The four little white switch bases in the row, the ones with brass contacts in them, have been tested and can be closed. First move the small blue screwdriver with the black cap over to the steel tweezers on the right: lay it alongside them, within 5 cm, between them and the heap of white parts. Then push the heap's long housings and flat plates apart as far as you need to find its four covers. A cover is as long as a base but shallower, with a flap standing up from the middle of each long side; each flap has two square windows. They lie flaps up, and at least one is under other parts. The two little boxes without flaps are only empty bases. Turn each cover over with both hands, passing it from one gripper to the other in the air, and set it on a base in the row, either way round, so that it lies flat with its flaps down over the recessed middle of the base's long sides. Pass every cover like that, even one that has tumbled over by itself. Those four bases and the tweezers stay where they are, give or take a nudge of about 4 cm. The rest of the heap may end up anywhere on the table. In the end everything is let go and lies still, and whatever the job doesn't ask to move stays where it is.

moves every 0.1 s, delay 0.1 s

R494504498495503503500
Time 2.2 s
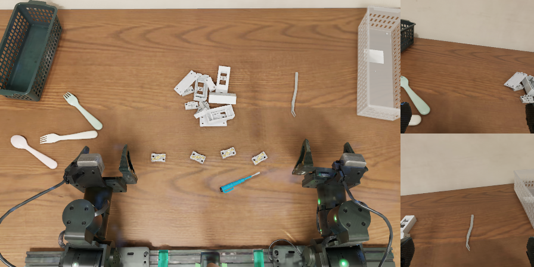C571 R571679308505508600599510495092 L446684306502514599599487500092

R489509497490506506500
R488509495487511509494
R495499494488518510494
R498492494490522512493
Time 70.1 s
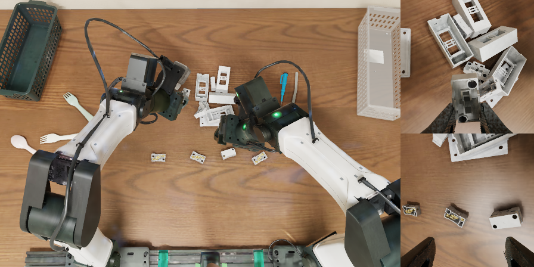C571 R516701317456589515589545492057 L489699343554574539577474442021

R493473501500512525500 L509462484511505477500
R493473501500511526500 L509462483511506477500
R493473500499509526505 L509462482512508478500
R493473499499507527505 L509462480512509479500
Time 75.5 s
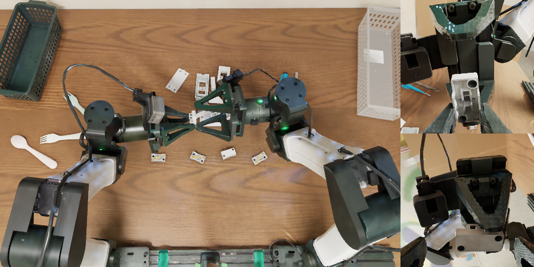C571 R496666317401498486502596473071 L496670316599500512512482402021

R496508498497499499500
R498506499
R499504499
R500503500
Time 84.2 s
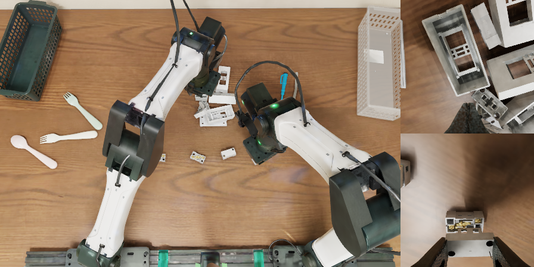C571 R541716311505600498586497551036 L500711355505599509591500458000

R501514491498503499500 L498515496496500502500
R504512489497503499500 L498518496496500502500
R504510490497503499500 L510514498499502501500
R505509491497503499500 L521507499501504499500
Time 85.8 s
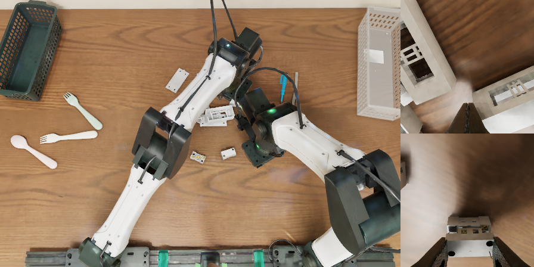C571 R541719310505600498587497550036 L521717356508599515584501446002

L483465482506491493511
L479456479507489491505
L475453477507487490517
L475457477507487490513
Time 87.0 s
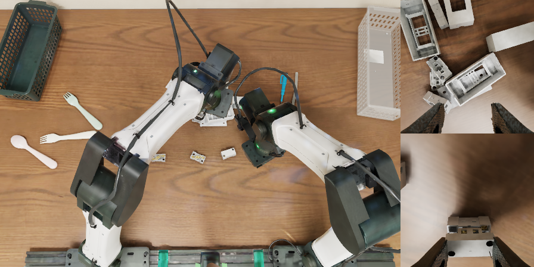C571 R541719310505600498587497550036 L509699340518594530594493466039

L485487494503495497500
L486487494503495497500
L487487495503495497500
L487487496503496497500
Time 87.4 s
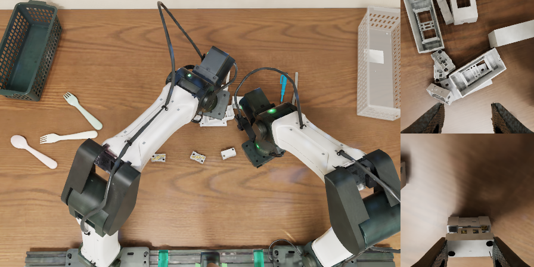C571 R541719310505600498587497550036 L507697338519593531595491469039

L489490498503496498500
L490492499503497498500
L490493500502497499500
L490493499502498499500
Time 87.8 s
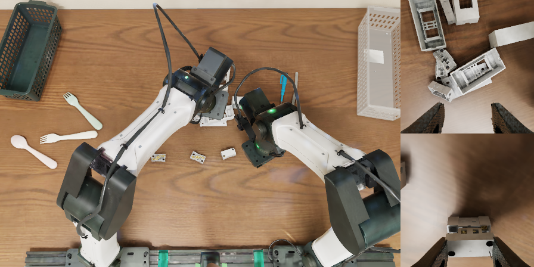C571 R541719310505600498587497550036 L507696338519593532595490471039

L491492499502498499500
L492493500
L496496500
L498500500
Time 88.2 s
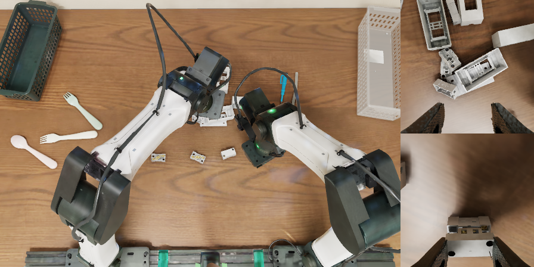C571 R541719310505600498587497550036 L504694338519592534596490472039

L499502499
hold
hold
hold
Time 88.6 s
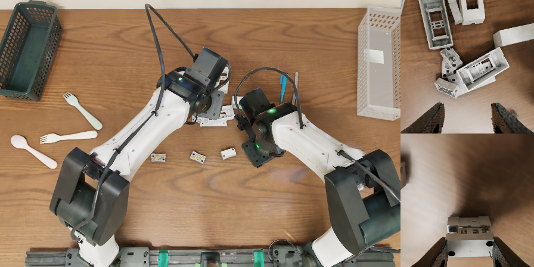C571 R541719310505600498587497550036 L504694338519592534596490473039

hold
hold
R499500501
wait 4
R499497502501500501500
R499496503502500501500
R502489504501501501500
R506482504500503500500
R503485505
R498489510504501502500
R496495510504500502500
R496498508503500502500
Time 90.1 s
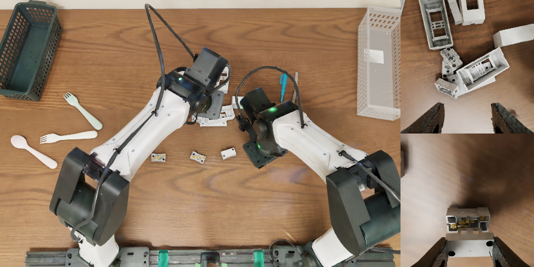C571 R542718309506600496587497549036 L504694338519592534596490473039

R497498506503500502500
R497501504
R497503501501499501500
R499504499
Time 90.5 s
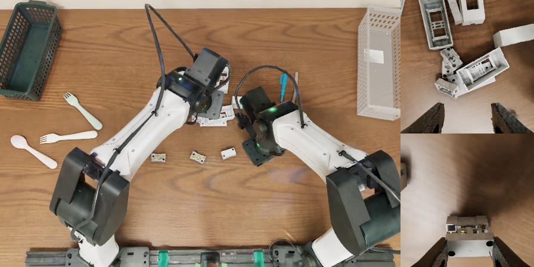C571 R541718311505600499587496549036 L504694338519592534596490473039

R500504497
R500503497
R500502497
R500502497
R500502497
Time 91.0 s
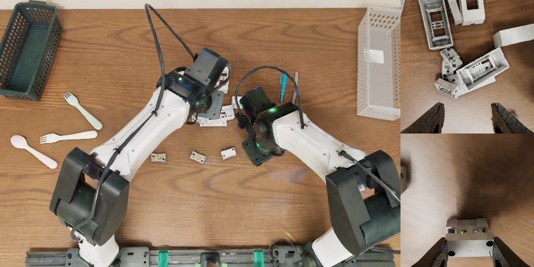C571 R541719311504600500587496549036 L504694338519592534596490473039

R499502498
R499501499
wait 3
R500503499498500499500
R501506498
R501508497497500499500
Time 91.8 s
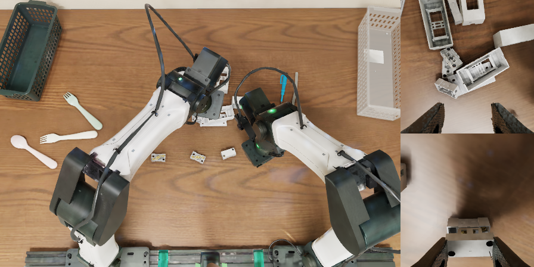C571 R541719311505600499587496550036 L504694338519592534596490473039

R501508497497500499500
R501506498
R501504499
R501502499
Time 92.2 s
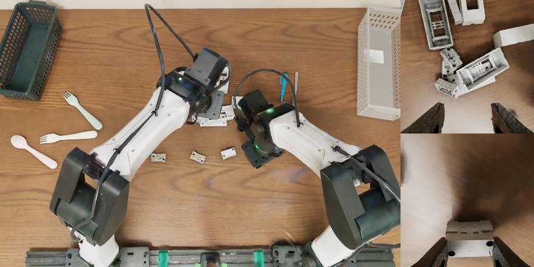C571 R541721310506600496587497550036 L504694338519592534596490473039

hold
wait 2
R501501499499500499519 L494493500505502494500
R500501500499500500519 L488486499509504487500
R500500500500500500511 L483479495511507483508
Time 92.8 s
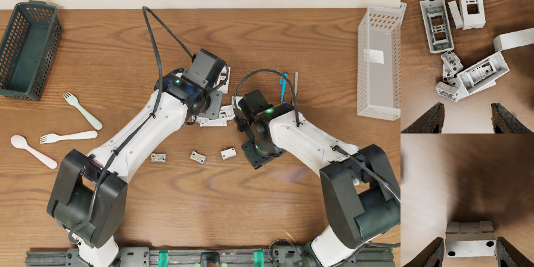C571 R541722310506600496587497550048 L503694339522590539596488473039

L486476493511509481508
R499492503503500501500 L490480491510512481508
R497485506506500502500 L491484489510513481500
R495470508505501503500 L494487489508513483506
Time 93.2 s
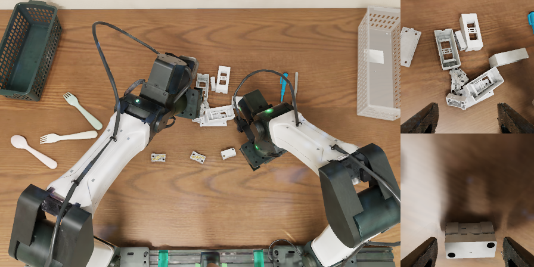C571 R541722310506600495587497550054 L494685339540575553591474467050

R492456510505501504500 L496487488507513485500
R488450515506501505500 L500488490507512486500
R477458529508503508500 L499489490507512486500
R470469535506505510500 L499489490506512486500
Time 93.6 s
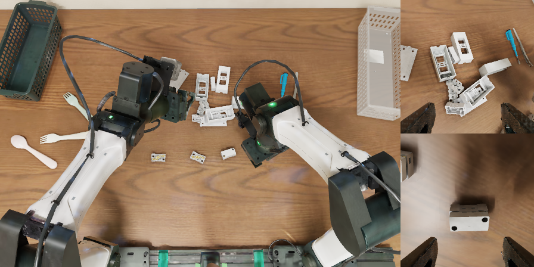C571 R541713311506600496587497550054 L490680338554561558584465458054

R465479538504506511500 L498488490506511486500
R474490525501505508500 L503492491504510490500
R473492523500505507493 L502492490504510490508
R470489527500506508493 L500490491506510489508
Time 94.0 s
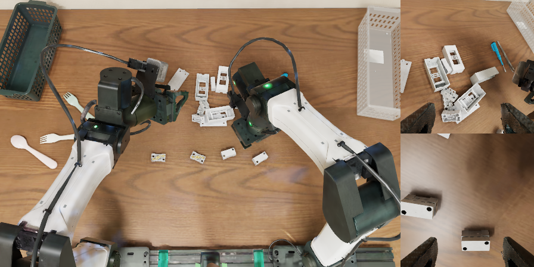C571 R533708320498600499588502547053 L487677338564549559577459451056

R464488535501506510500 L496488491507510487500
R473490525501505508500 L500492491504509490500
R473490524500505508500 L501493490503509490500
R470489527500506509500 L500491491504510488500
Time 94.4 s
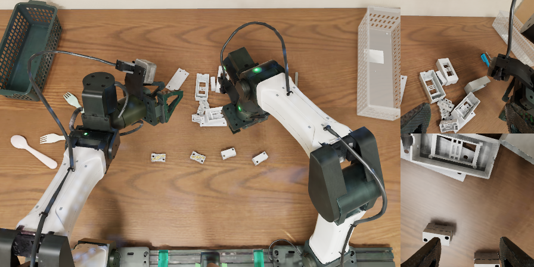C571 R526707329492600499590507543048 L483673337570537561571457444061

R464488535501507510500 L496489491505509486500
R473490523500505508500 L499494491501509489500
R472491523500505508494 L500497489500509489508
R470491527500505508494 L499494491502509489508
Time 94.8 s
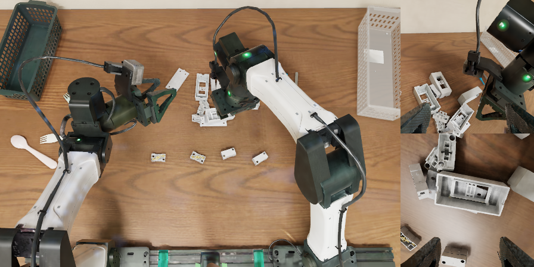C571 R517706337485599499591514539047 L480668337577522560563456436063

R466492532500506509500 L497496492501509488500
R473494523499505508500 L499502493498508490500
R478499518500504506500 L501508493495508492500
R482501516500503505500 L501510494494507493500
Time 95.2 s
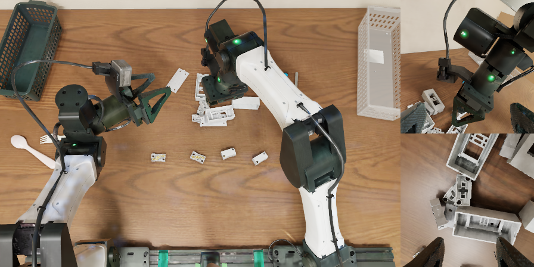C571 R510706346479598499591520536043 L478663336581508558556457429068

R483503515500503504500 L500508496495507494500
R486504513500502503500 L501509497495506495500
R487502511500502503500 L501510497495505495500
R488500510500502503500 L502511497495505496500
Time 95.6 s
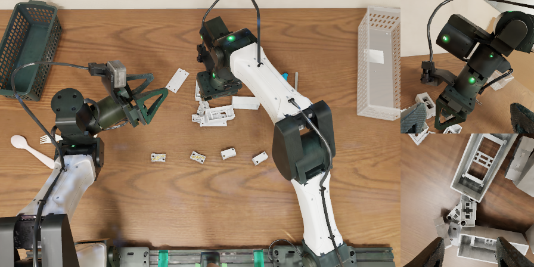C571 R507709349478597499592521534043 L477662335583504556552456427068

R489498509500502503500 L501512499495504497500
R489499508500501503500 L501511499495504497500
R489499508501501503500 L501510499495504497500
R490499507 L501511499495504497500
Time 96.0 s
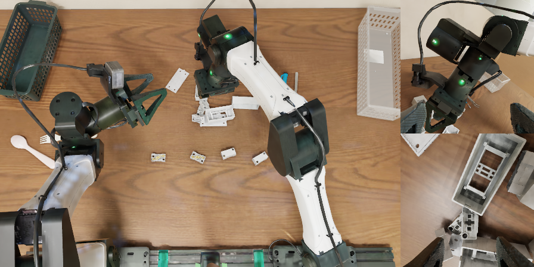C571 R505711352477597499592522533043 L477661335584500555549455425068

R491498506 L501512500495504498500
R492496505 L501513500494503499500
R493495504 L502512500495503499500
R493494504 L502512500496503499500
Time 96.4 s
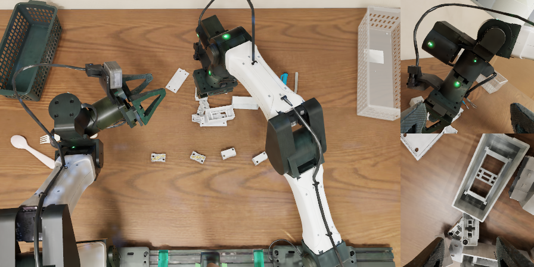C571 R504712353476597499591523534043 L476661334584499554548454425068

R493494504 L502512500495503500500
R493494504 L502510500496502500500
R495496502 L501505500
R497498500
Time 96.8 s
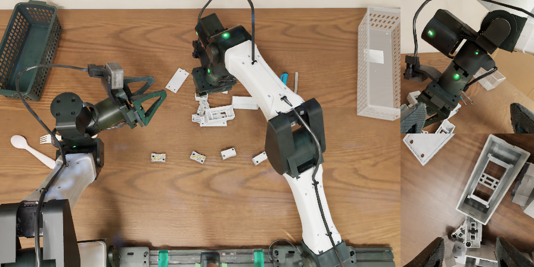C571 R503711354475597500591524533043 L477664334585500553546451426068

hold
hold
hold
hold
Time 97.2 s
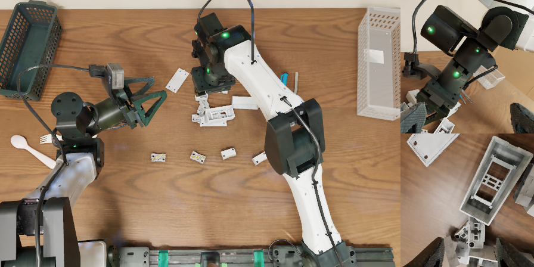C571 R502710354474597500591524533043 L477664334585501552546450426068

R501504495
R502508489500501500500
R503508488
R503496490
R501490498502500501500
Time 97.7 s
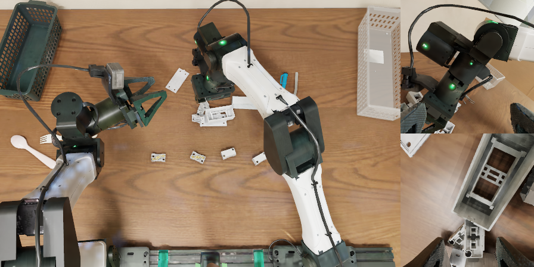C571 R503717351476597497592524531043 L477664334585501552546451426068

R501494498502500501500
R502498498501500500500
R503501496500500500500
R503503495499500499500
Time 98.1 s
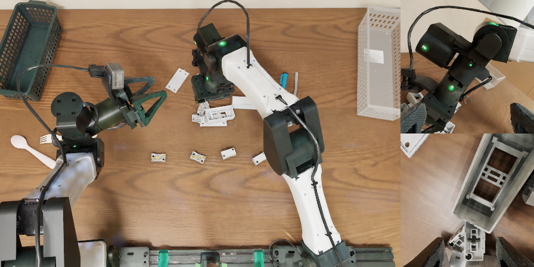C571 R503718351476597497592524531043 L477664334585501552546451426068

R503506495
R504508494498500499500
R504511494497500498500
R504512494497500498500
R504512494497500498500
R504509495
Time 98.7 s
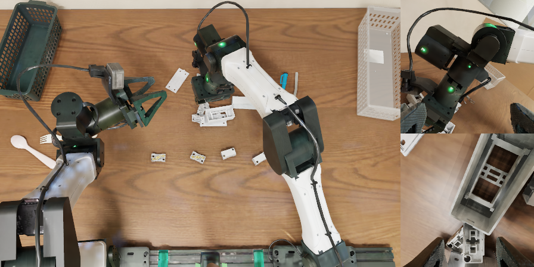C571 R503719351476597496592524531043 L477664334585501552546451426069

R503507495
R503506495
R503506495
R503506495
R503506495
R503506496
R502503498
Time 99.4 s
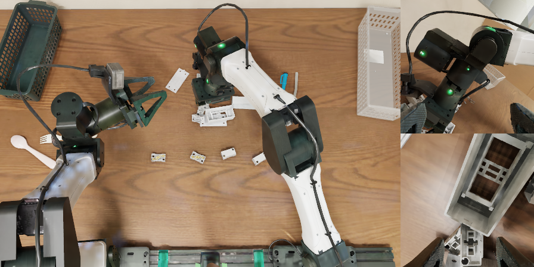C571 R503720350477597495592524531043 L477664334585501552546451426069

hold
hold
hold
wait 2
R500500501500500500472
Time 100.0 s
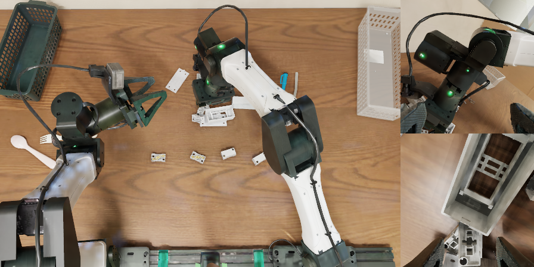C571 R504721349477597494592523530043 L477664334585501552546451426069

R500500501500500500472
R500500501501500500487
R500500501501500500495
R500500500500500500495
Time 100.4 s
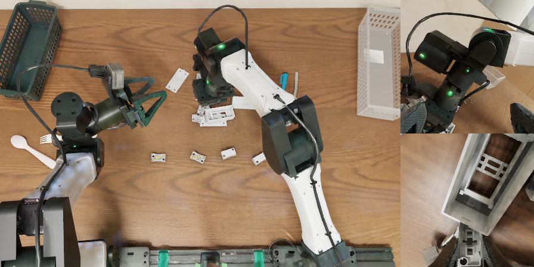C571 R504721349477597494592523530020 L477664334585501552546451426069

R500500500500500500495
R500500500500500500505
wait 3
R499487503503500501500 L503500498
R498475505506500503500 L506501496499500500500
R501462498505501504500 L507502495
R505450491503502505500 L508502494
R506440488502502507500 L509502493
R503439487499505513500 L510502491499499499500
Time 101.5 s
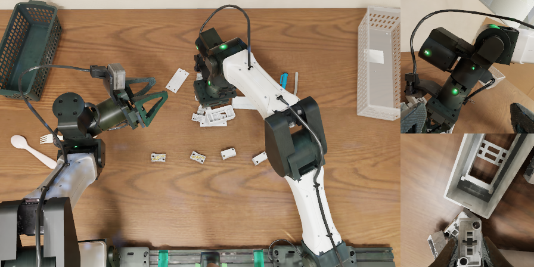C571 R505717347477597493592524530020 L478665334585501552546450426069

R500445486495507518500 L510501491
R500453485491510520500 L511500490499499499500
R499457484489511521500 L511498491
R496457483488511523500 L511498490499499499500
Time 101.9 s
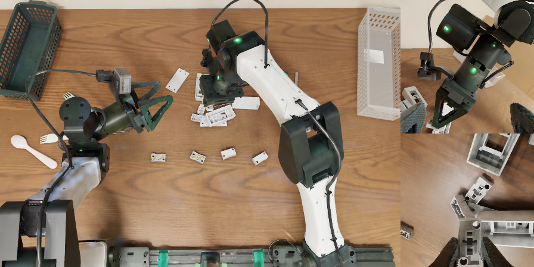C571 R505707343467594490591535524020 L480666333585501552546450427069

R495454482488511524500 L511499491
R495452483488511524500 L510500491498498499500
R494451483488511524500 L510500491
R494450483488511524500 L510499491
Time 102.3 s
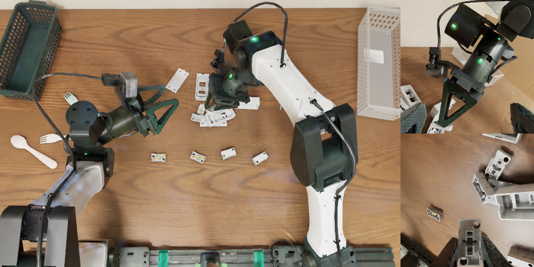C571 R506701338449584482585553507020 L483667331585502553546449427069

R495451482488511525500 L510500491498499499500
R495450483489511525500 L510501491497498498500
R495450485489511525500 L510501490497498498500
R495449485489511525500 L510501490497498499500
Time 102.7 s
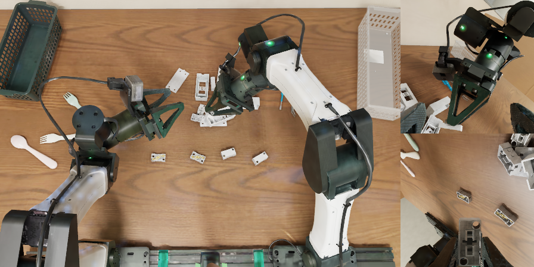C571 R505693331430568477571569487020 L486668329585502553546448428069

R496450485489511525500 L509500491
R497450484488511525500 L509500491
R498450484488510524500 L509502491498499499500
R499457488491507519500 L507501493
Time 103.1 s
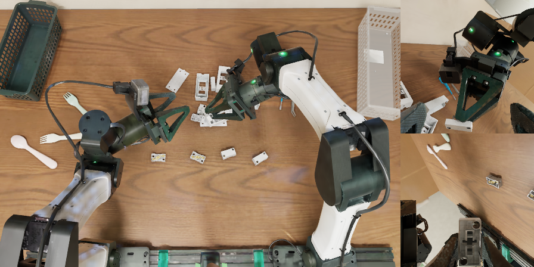C571 R504686327416549478554579471020 L489668327584502554547448429069

R499459489491507518500 L506501493498499498500
R500461490493507517500 L506500493
R501462488491507516500 L507500492
R502465490492505512500 L505499493
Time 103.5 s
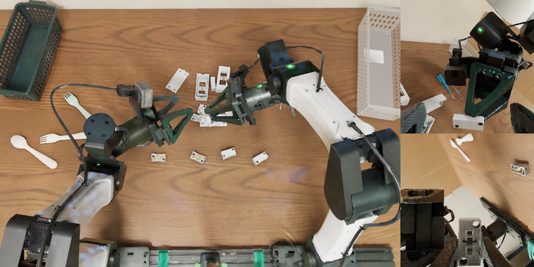C571 R503680324408535482539583461020 L491669326584503554547447430069

R501469490492503510500 L504498494
R501472491495502509500 L504498494499499499500
R500473490496501509500 L505498493
R499472489497501509500 L505498492
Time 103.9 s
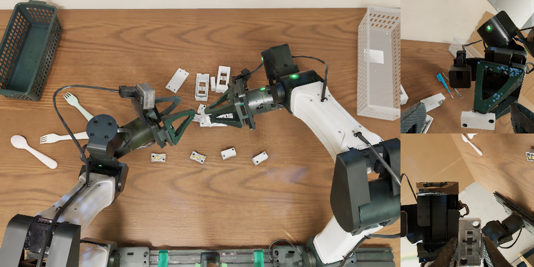C571 R503677322406528483533583454020 L492669325584503554547446430069

R499473489497501509500 L505500493
R500474489496500508500 L504500493
R501477491496500506500 L503500494
R501479493498499505500 L502499495
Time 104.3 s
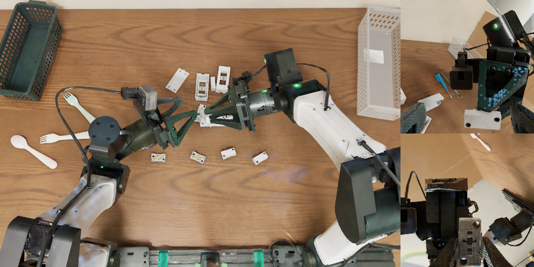C571 R502675321404523485527583451020 L493669325584503555547446430069

R501480494500499504500 L502499495
R501480494502499504500 L502499494
R501481494502499504500 L502499494
R501484495502499504500 L502499496
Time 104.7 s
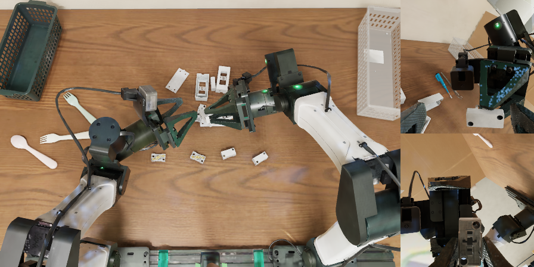C571 R502673320403520485526582448020 L493669324584503555547446430069

R501491497501499503500 L501500498
R501497499
hold
hold
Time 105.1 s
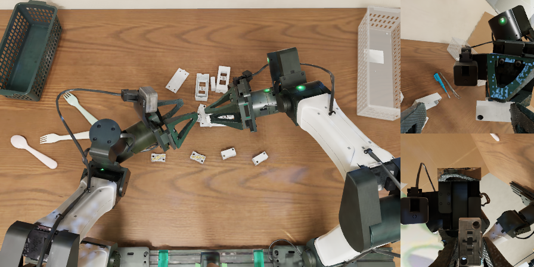C571 R502669319403518484524583450020 L493669323584502555547445431069

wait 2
L507501497
L513502495
L515502495499500500500
L512501498
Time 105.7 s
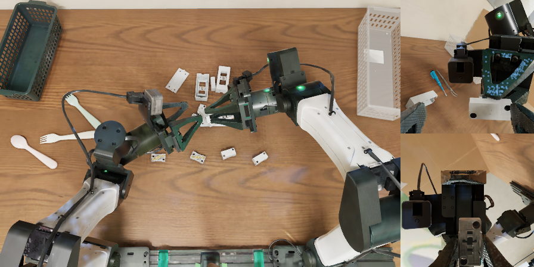C571 R502669319403517483523583450020 L496670322584503553546445430069

L506500501
L504500500
L504499499500500500500
L506499497
